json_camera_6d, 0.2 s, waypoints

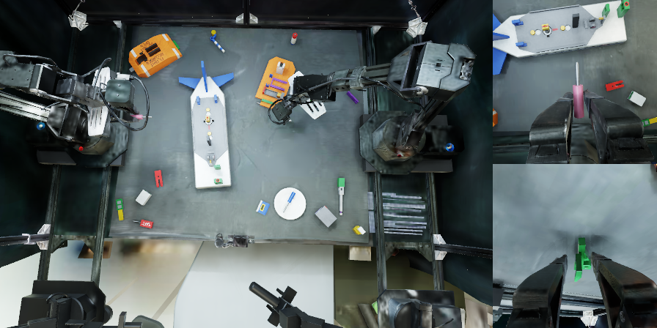R 220 -213 992, 34 -3 94, -49 -86 15, 25. L -276 -118 739, 47 17 86, -3 98 -18, 10. Camera 963, 0 -18 -98
{"right": {"position": [0.220, -0.213, 0.992], "rotation": [-0.800, 0.517, 0.304, -0.495, -0.855, 0.154], "gripper": 0.025}, "left": {"position": [-0.276, -0.118, 0.739], "rotation": [0.880, -0.061, -0.471, -0.026, 0.984, -0.176], "gripper": 0.010}}

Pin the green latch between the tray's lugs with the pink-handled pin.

{"right": {"position": [0.222, -0.212, 0.993], "rotation": [-0.799, 0.516, 0.308, -0.492, -0.856, 0.158], "gripper": 0.024}, "left": {"position": [-0.276, -0.118, 0.739], "rotation": [0.880, -0.062, -0.471, -0.026, 0.984, -0.177], "gripper": 0.000}}
